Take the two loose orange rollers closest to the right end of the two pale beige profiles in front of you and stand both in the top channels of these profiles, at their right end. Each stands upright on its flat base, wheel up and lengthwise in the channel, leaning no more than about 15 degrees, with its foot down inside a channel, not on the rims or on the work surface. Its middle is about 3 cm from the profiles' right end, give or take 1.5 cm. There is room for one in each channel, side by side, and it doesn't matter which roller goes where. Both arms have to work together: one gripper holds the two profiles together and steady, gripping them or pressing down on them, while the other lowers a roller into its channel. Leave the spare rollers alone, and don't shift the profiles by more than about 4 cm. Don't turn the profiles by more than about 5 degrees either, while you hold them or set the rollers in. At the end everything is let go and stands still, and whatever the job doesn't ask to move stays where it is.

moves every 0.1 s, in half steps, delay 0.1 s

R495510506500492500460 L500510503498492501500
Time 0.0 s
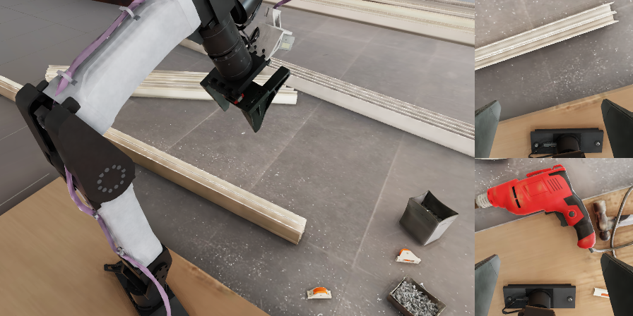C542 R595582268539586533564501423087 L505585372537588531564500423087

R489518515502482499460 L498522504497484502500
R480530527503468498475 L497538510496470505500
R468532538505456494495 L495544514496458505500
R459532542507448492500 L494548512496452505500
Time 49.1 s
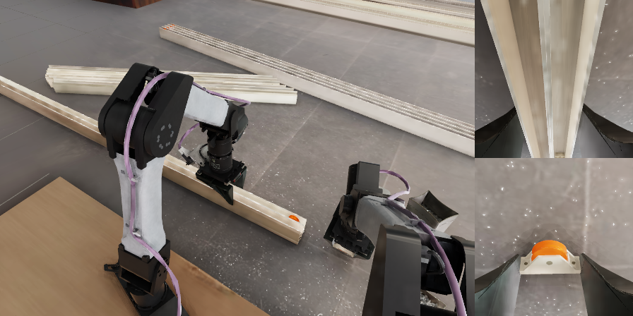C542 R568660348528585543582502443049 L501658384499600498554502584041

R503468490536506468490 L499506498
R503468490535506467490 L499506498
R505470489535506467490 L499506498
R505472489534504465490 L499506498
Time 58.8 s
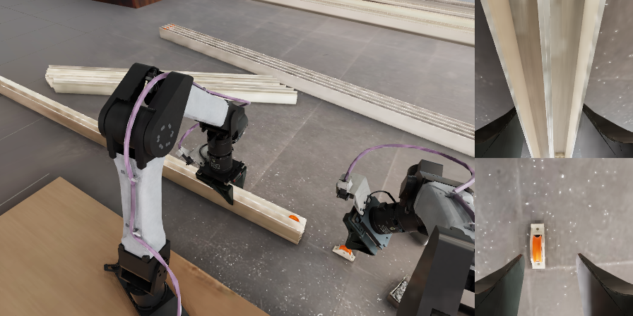C542 R566650352449574543560496580044 L501658384499600498554502584041

R481550484486500508500 L499506498
R482546486488500507500 L499506498
R484546485488500507500 L499506498
R483546483486500508500 L499506498
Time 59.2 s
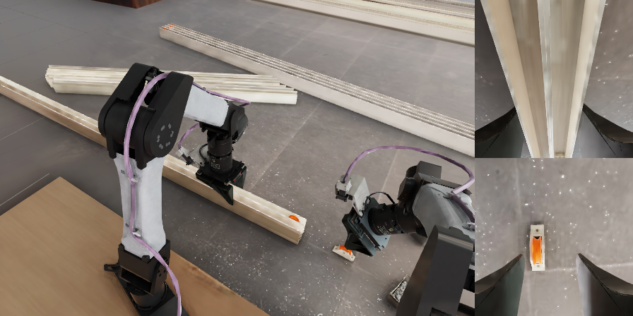C542 R566651353449574543560495580044 L501658384499600498554502584041

R483546483485500506500 L499506498
R483546483486500508500 L499506498
R485546483486502508500 L499506498
R488538484489502505500 L499506498
R496520491492502503500 L499506498
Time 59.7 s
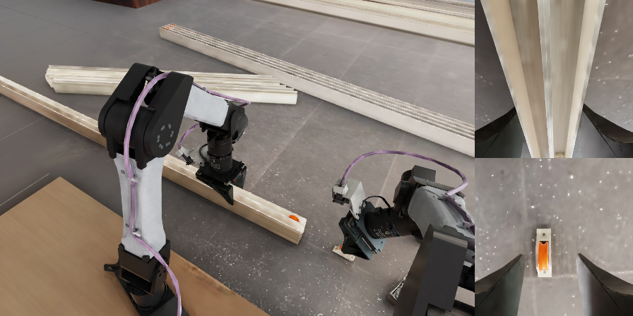C542 R564655351447575540560500580044 L501658384499600498554502584041

L499506498
R502496503 L499506498
R504494505 L499506498
R504496505 L499506498
R504496505 L499506498
R504496505 L499506498
R504496505 L499506498
R502496503 L499506498
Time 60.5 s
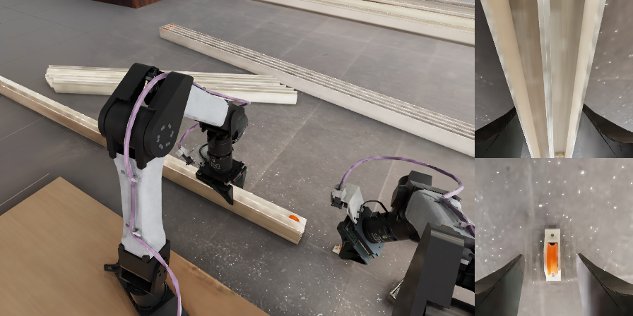C542 R564657350446575538561503580044 L501658384499600498554502584041

L499506498
L499506498
L499506498
R501498502502500499460 L499506498
R501498502502500499460 L499506498
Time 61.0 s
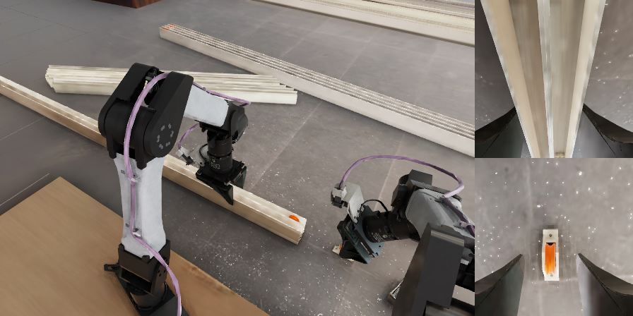C542 R564657350446575538561502580034 L501658384499600498554502584041

R500500500502500499476 L499506498
R500500500502500499487 L499506498
R500500500500500500487 L499506498
R500500500500500500487 L499506498
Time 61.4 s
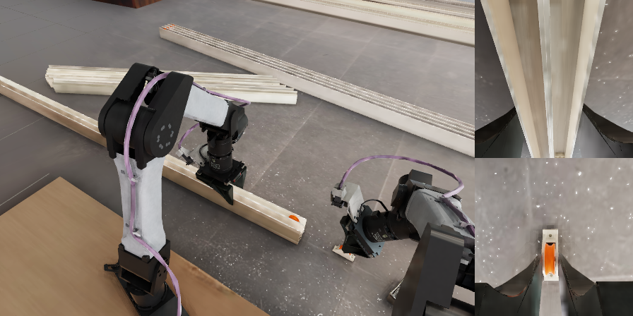C542 R564657351446575539561502580013 L501658384499600498554502584041

R499476498 L499506498
R497454500 L499506498
R494412505503498498490 L499506498
R491374514506498495490 L499506498
R473366527513498491490 L499506498
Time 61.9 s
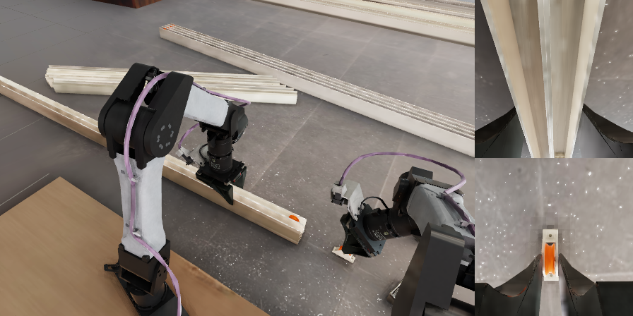C542 R563653349445576535560507580013 L501658384499600498554502584041

R454366536518498484490 L499506498
R435400533517498483490 L499506498
R424430528514498485490 L499506498
R449458515509502488490 L499506498
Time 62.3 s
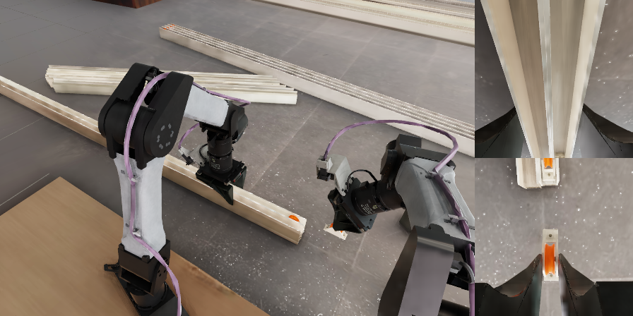C542 R554638355449577538557497582013 L501658384499600498554502584041

R449480505503504490490 L499506498
R444486509503504488490 L499506498
R461482504503504490490 L499506498
R449476505505502489490 L499506498
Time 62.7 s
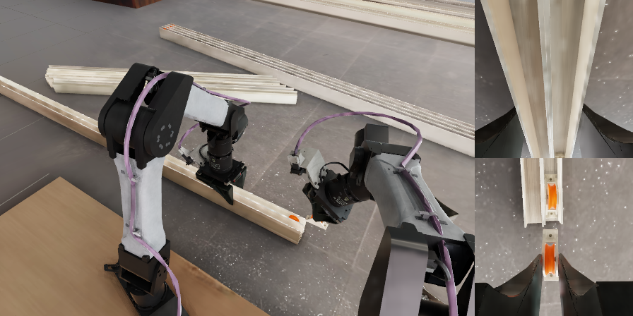C542 R543637359452579539555492583012 L501658384499600498554502584041

R453476510507502490490 L499506498
R463476507507504490490 L499506498
R473492500505504494490 L499506498
R488502497504504495490 L499506498
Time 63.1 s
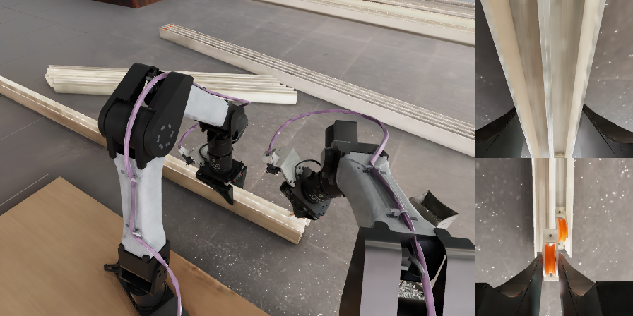C542 R534638362455580540553487584012 L501658384499600498554502584041

R498506494504506495490 L499506498
R501498494505504496490 L499506498
R501496492 L499506498
R502492493 L499506498
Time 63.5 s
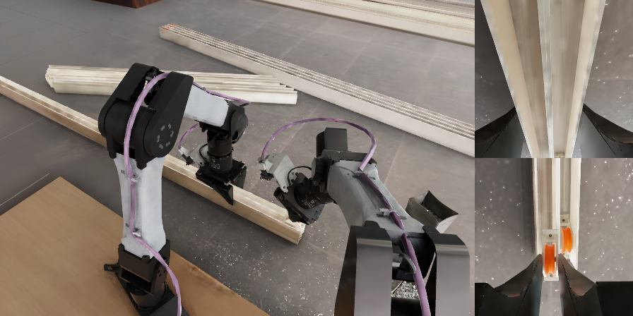C542 R533642362457580541554486583012 L501658384499600498554502584041

R502496493 L499506498
R502500493 L499506498
R503506490 L499506498
R503510488 L499506498
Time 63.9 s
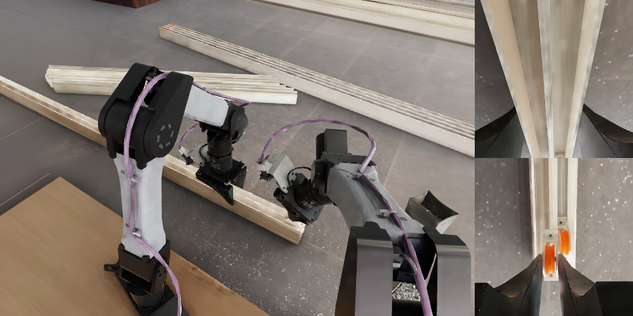C542 R533642363457579543554484583012 L501658384499600498554502584041

R503512488 L499506498
R503512488 L499506498
R504512485 L499506498
R504512485 L499506498
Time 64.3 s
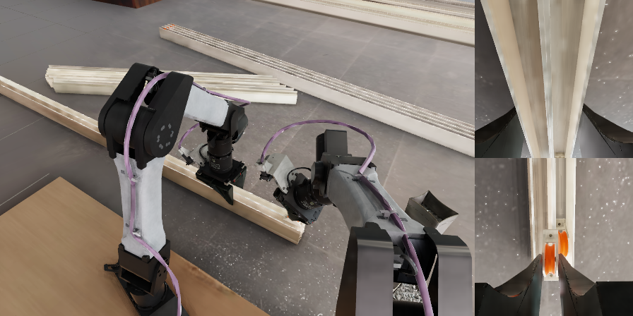C542 R533642363457579544554483583013 L501658384499600498554502584041

R504512485494502499490 L499506498
R505510486493502498490 L499506498
R503510488493502498490 L499506498
R505510489494502499490 L499506498
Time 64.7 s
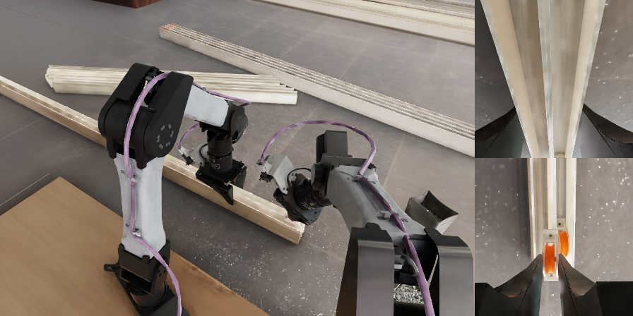C542 R533642363457578545554482582013 L501658384499600498554502584041

R503510490 L499506498
R504508492 L499506498
R504508495 L499506498
R505508496 L499506498
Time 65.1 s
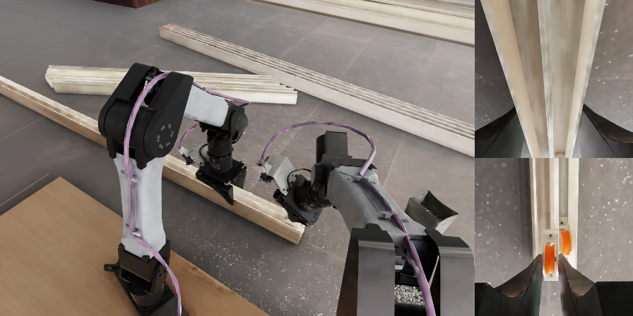C542 R533642362457579544554483582013 L501658384499600498554502584041

R503508498 L499506498
R503506498 L499506498
R502506499 L499506498
R499504498494502502490 L499506498
R493504498492502503490 L499506498
R491502502494502505490 L499506498
R483496510499500508490 L499506498
R475492511500498510490 L499506498
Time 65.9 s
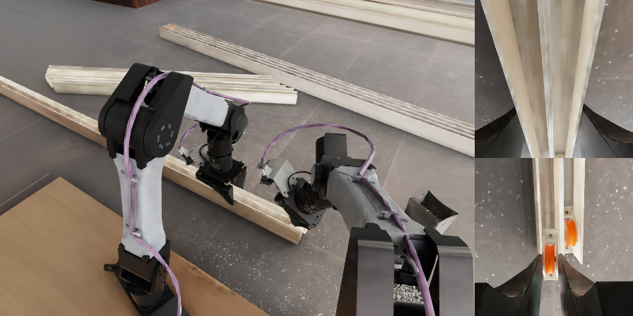C542 R534644360461582542555485582013 L501658384499600497554502584041

R472492509501498512490 L499506498
R469492508501496512490 L499506498
R466492508502496513490 L499506498
R466492508502496513490 L499506498
R465492506502496513490 L499506498
R465494503499496513490 L499506498
R465494503499496513490 L499506498
R466496508501496514490 L499506498
R467498509499496516490 L499506498
R469502508497496517490 L499506498
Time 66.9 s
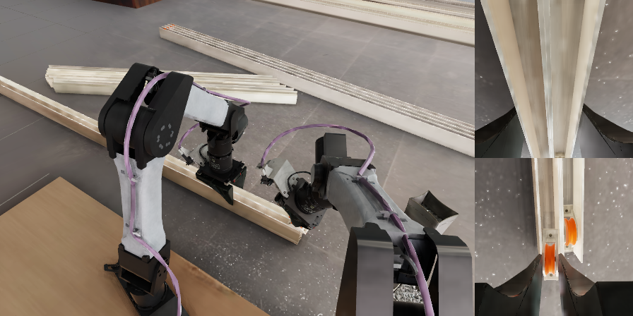C542 R535644360461582542556485581013 L501658384499600497554502584041

R469504513499496518490 L499506498
R469504513499494518490 L499506498
R469502513500494517490 L499506498
R471502511500496517490 L499506498
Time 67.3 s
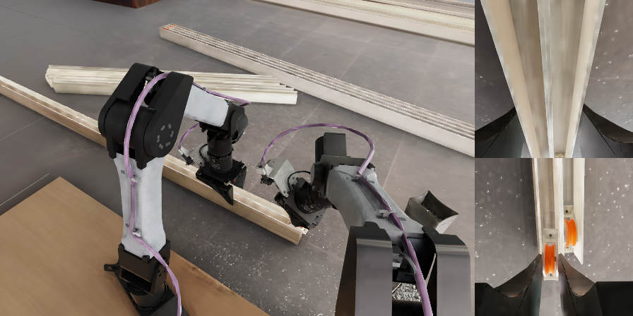C542 R535645360461582541556486582013 L501658384499600497554502584041

R470502510500496517490 L499506498
R472502509499496516490 L499506498
R470502507499496516490 L499506498
R470502510500496517490 L499506498
R473500507499496516490 L499506498
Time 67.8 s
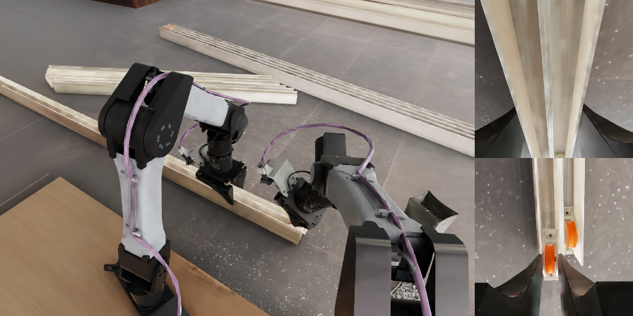C542 R534645361460582541556487582012 L501658384499600497554502584041

R474498505499496516490 L499506498
R473498507501496514490 L499506498
R473496507501496514490 L499506498
R475496506501496514490 L499506498
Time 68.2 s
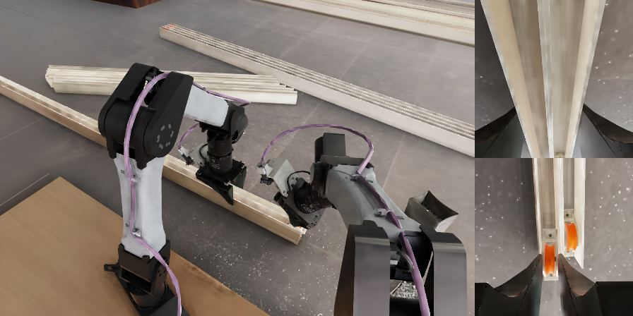C542 R534645361460582540556487582012 L501658384500600497554502584041

R476500508499496518490 L499506498
R482504509495496524490 L499506498
R486506508493496528490 L499506498
R492506506493496528490 L499506498
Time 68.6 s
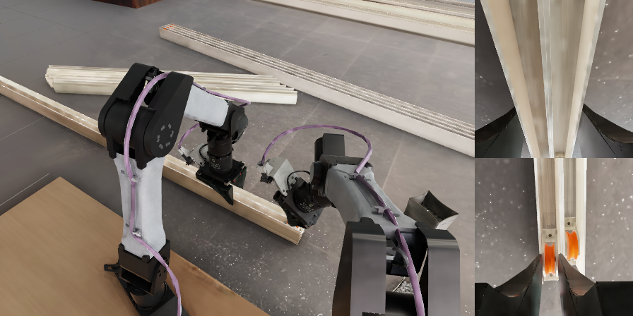C542 R533647362455581539556492582013 L501658384500600497554502584041

R494502505495496521490 L499506498
R494504505497496517490 L499506498
R495506504499496513490 L499506498
R495506504500496510490 L499506498
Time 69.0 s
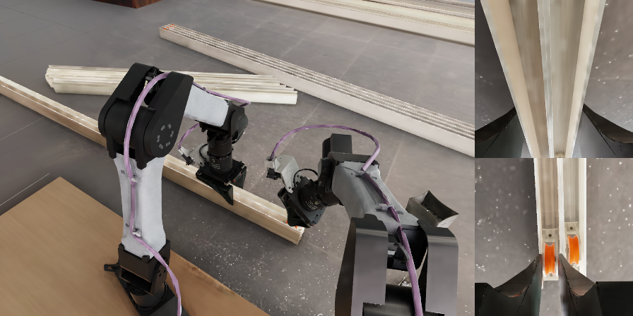C542 R533647362447577536557500582012 L501658384500600497554502584041

R497506502499496506490 L499506498
R498506501 L499506498
R498506501 L499506498
R498506501 L499506498
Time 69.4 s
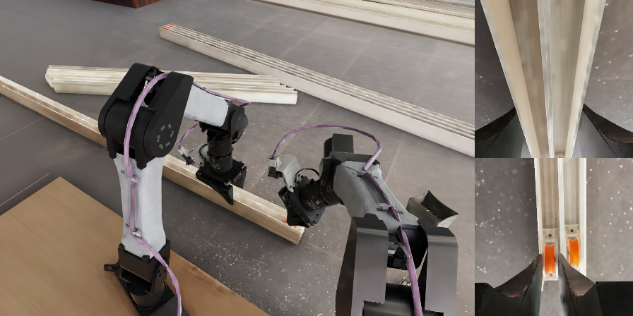C542 R532647363446576536557502582012 L501658384500600497554502584041

R500506500 L499506498
R500506500 L499506498
R502506499 L499506498
R503506500 L499506498
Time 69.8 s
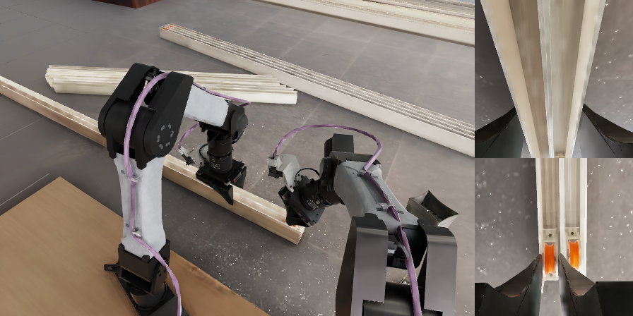C542 R532647363444575535556502583013 L501658384500600497554502584041

R503506500 L499506498
R503506500500500500514 L499506498
R504506499499500498509 L499506498
R504506499499500498507 L499506498
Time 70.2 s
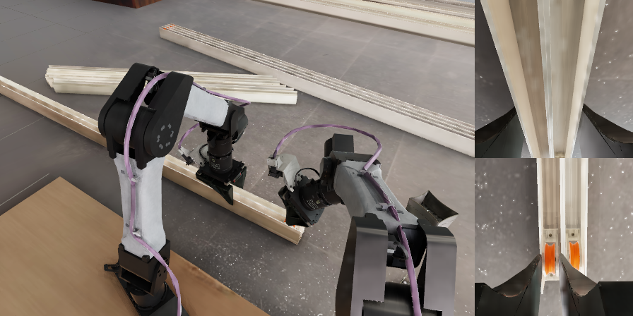C542 R531647363443574534555504583018 L501658384500600497554502584041

R508508501 L499506498
R508508501 L499506498
R508508501 L499506498
R510484500 L499506498501502502535
R512460499 L499506498501502502535
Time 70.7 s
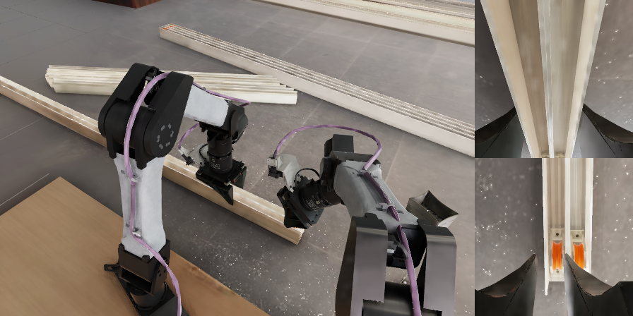C542 R531647362442574534555505584022 L501658383500600497554502584043

R530430493504502495518 L499482498500500500530
R551400495512502493518 L502448506
R557396503520500490510 L504422512
R561398512527500490500 L513406528512498496500
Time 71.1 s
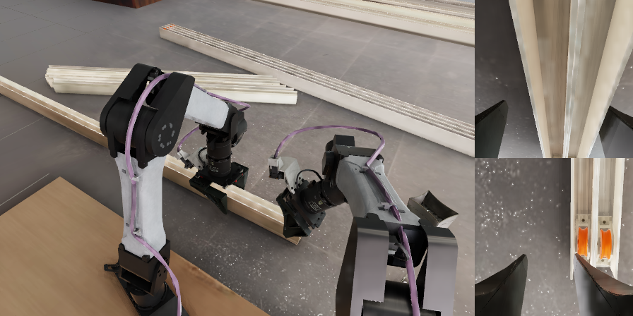C542 R531646356441577524555516582039 L499659380497600492555509583074

R551404515528500491500 L516402533517498493500
R539404516528498491500 L515412531517498493500
R533402518528498491500 L513422528517498493500
R530406520528500491500 L512436526515498494500
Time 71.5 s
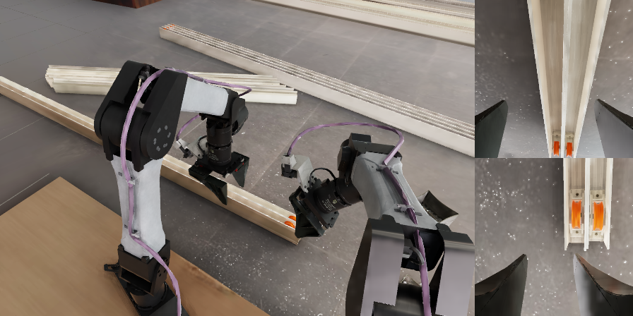C542 R537643354441577524555516582039 L499650381497600491555509583075

R527410520528500491500 L512440523515498494500
R527410517528500491500 L511442522515498494500
R527408517528500491500 L511440522515498494500
R527406517528500491500 L509438523515496494500
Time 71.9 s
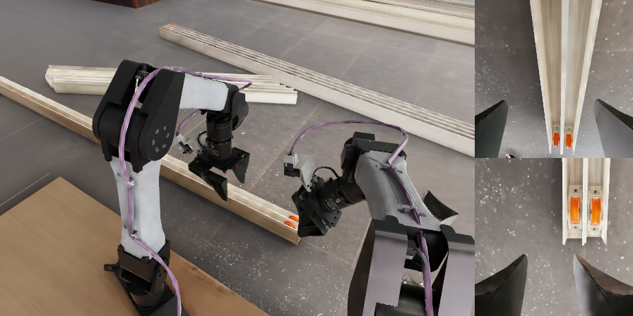C542 R538642354441577524555516582039 L499647381497600491555509583075

R527404517528500491500 L509438523515496494500
R529404519528500491500 L511438522515498494500
R527404520528500491500 L511444522515498494500
R524408522528500491500 L511450522515498494500
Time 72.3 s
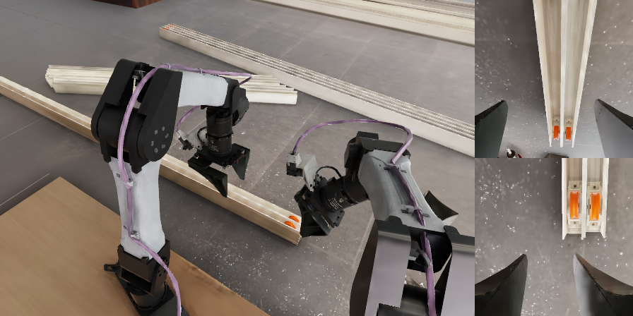C542 R539641353441577524554516582039 L499644381497600491555509583075

R521414522528500491500 L509456518515496494500
R520416520528500491500 L509456518515496494500
R520418517526500491500 L509458518515496494500
R518424514524502492500 L509458518514496495500
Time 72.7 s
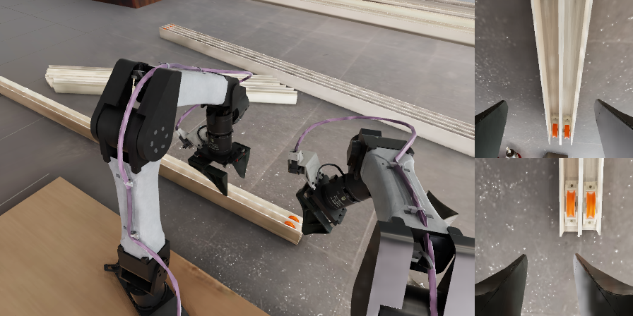C542 R540639354441577526554513583039 L500643382497600492555508583075

R513440511520502493500 L506464515512498496500
R506466508512500496500 L503480510508498497500
R501494502 L500494503
R500512500
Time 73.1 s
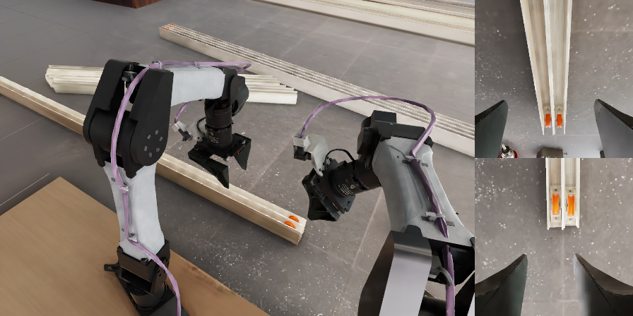C542 R542628356444575535555503584039 L501638384500600498555502583075

R500514500
R502514499
R502514499
R502512499
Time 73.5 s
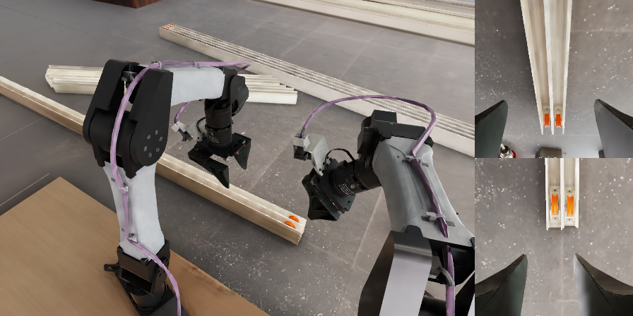C542 R542628356444575535555502584039 L501638384500600498554502584075

R500512497
R500512497
R500512497
R500512497
R500512497
R500512497
R500512497
R500510500
R500506500
hold
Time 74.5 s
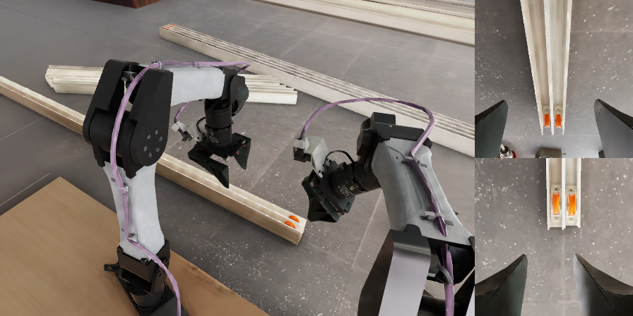C542 R542630356443575534555504584039 L501638384500600498554502584075

hold
hold
hold
hold
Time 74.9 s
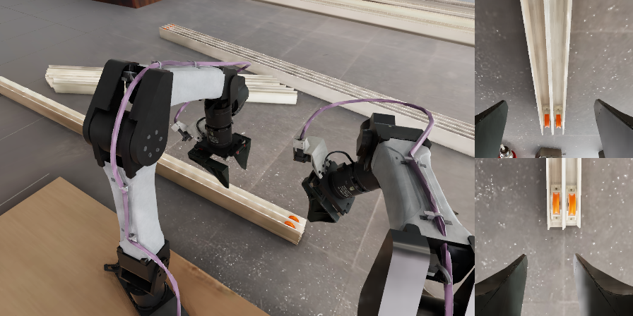C542 R542630356443575534555504584039 L501638384500600498554502584075

hold
hold
hold
hold
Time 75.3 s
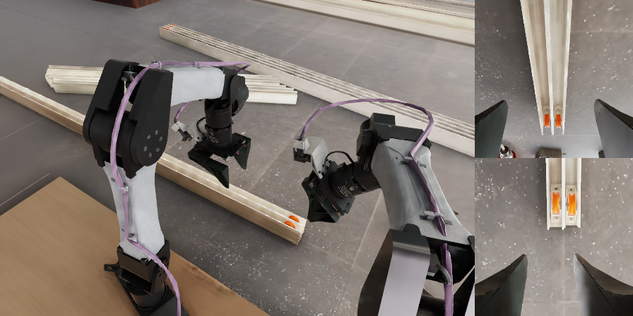C542 R542630356443575534555504584039 L501638384500600498554502584075

hold
hold
hold
hold
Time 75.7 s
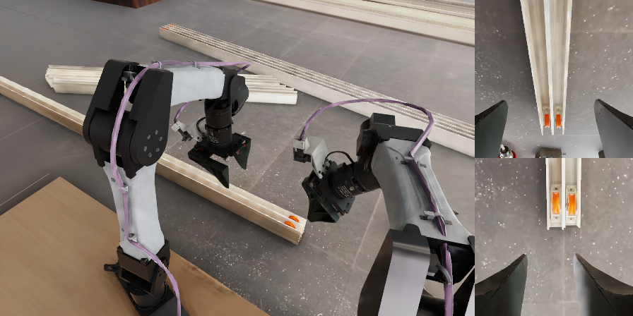C542 R542630356443575534555504584039 L501638384500600498554502584075

done
